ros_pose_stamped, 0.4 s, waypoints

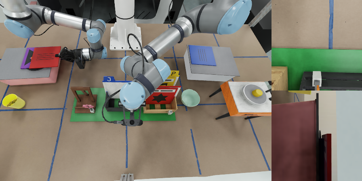R 268 -450 118, 8 -100 0, 0 0 100, 6. L 641 30 156, -21 2 -98, -4 -100 -1, 15. Camera 853 14 801, -42 6 -91, 5 100 4
right_pose: {position: {x: 0.2678, y: -0.4501, z: 0.1181}, orientation: {x: 0.707, y: 0.026, z: 0.029, w: 0.707}}
right_gripper: {position: 0.0059}
left_pose: {position: {x: 0.6414, y: 0.0297, z: 0.1558}, orientation: {x: -0.994, y: 0.021, z: 0.107, w: 0.006}}
left_gripper: {position: 0.0148}

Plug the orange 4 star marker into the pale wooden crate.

right_pose: {position: {x: 0.2678, y: -0.4478, z: 0.1205}, orientation: {x: 0.706, y: 0.026, z: 0.029, w: 0.707}}
right_gripper: {position: 0.0000}
left_pose: {position: {x: 0.6414, y: 0.0302, z: 0.1554}, orientation: {x: -0.994, y: 0.021, z: 0.107, w: 0.007}}
left_gripper: {position: 0.0002}
